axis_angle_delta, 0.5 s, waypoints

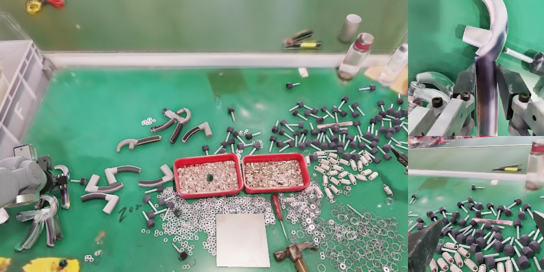R 542 -451 217, 88 38 -28, 39 -92 0, 88. L 470 536 30, 35 12 -93, 33 -94 0, 21. Camera 103 80 904, 55 2 -84, 3 -100 0

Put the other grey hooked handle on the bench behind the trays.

left position: 8.8 -4.4 6.4; rotation: 0.03 -0.04 -1.00 9.2; gripper: 0.0
